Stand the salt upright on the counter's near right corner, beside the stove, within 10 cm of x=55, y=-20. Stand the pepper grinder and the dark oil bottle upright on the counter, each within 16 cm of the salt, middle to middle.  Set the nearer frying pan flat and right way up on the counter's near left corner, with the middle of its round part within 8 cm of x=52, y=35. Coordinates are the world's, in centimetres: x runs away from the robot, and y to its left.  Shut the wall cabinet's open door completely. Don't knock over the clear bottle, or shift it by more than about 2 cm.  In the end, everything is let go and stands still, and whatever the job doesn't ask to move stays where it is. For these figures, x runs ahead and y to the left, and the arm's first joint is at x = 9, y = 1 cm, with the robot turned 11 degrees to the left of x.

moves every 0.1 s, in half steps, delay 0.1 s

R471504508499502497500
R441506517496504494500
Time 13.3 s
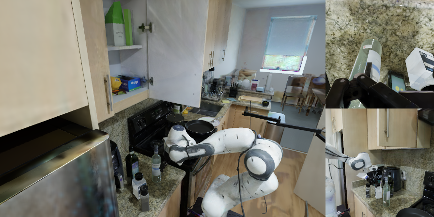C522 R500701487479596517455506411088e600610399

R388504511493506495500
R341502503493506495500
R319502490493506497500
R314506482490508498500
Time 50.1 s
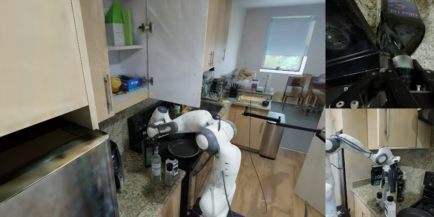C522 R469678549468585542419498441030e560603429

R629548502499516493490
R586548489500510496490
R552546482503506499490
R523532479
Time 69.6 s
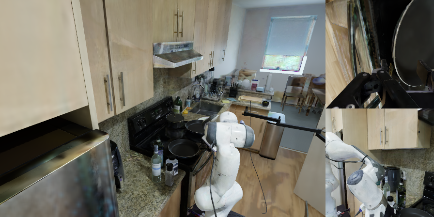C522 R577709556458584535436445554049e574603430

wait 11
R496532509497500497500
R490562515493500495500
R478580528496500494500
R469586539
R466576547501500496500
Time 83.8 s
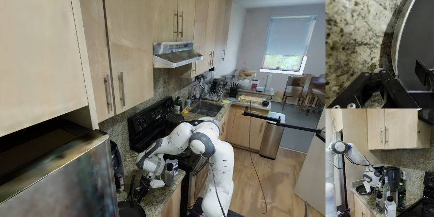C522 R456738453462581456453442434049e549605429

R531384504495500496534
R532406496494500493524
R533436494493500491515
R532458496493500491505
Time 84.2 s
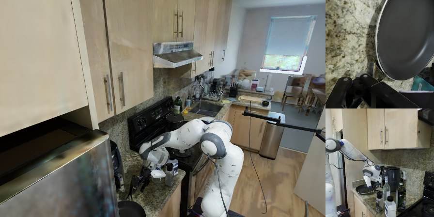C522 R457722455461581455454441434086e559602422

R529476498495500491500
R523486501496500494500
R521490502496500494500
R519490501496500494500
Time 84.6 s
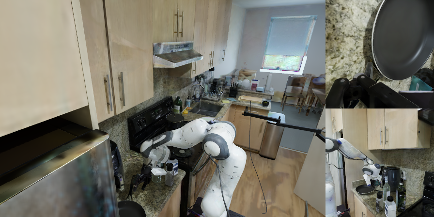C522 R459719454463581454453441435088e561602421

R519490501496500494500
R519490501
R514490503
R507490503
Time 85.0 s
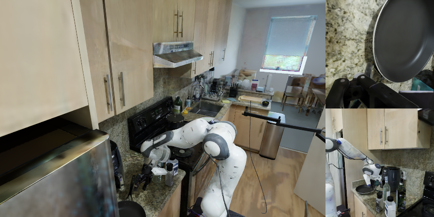C522 R460719454464581453451441436088e562602421

R502494501
hold
hold
hold
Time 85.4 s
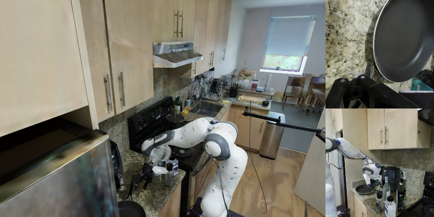C522 R461718454465581453451441436088e563602420

hold
hold
hold
hold
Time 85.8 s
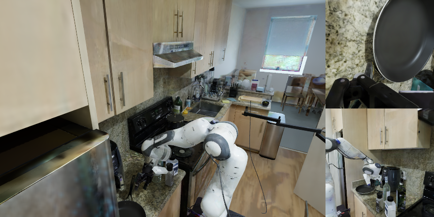C522 R461718454465581453451441436088e563602420

hold
hold
hold
hold
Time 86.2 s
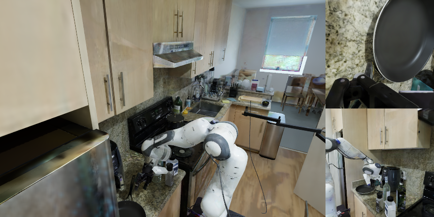C522 R461718454465581453451441436088e563602420

hold
hold
hold
hold
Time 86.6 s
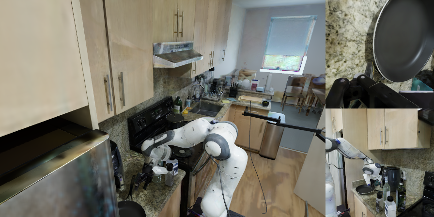C522 R461718454465581453451441436088e563602420

done
